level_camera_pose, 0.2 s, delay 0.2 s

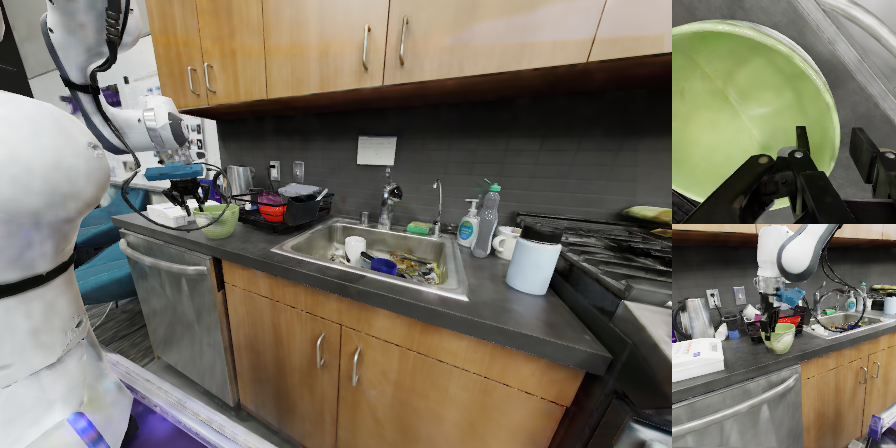R -484 182 717, 4 98 21, -93 11 -34, 36. Camera 422, 1 28 96, 100 -3 0
R379545429504598521407511466036

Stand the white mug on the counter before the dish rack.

R394528416502598522405508470036
